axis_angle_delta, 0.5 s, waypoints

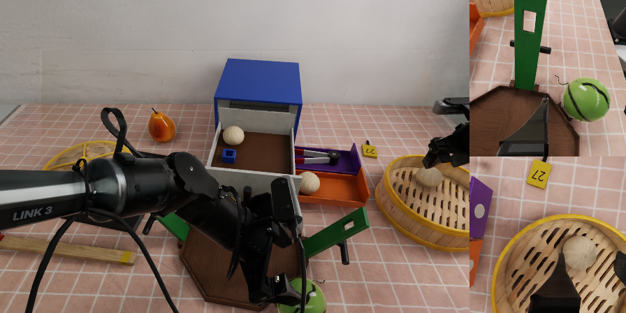R 457 -426 98, 34 4 -94, 9 -100 -1, 57. L 212 -53 111, -10 -69 -72, -99 3 12, 88. Camera 15 33 510, 74 -1 -67, -1 -100 1

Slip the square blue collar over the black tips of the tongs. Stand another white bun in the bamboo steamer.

right position: -1.0 6.0 1.0; rotation: 0.20 -0.10 0.97 5.9; gripper: 5.8
left position: 4.5 1.5 2.0; rotation: 0.46 0.25 0.85 11.5; gripper: 6.9
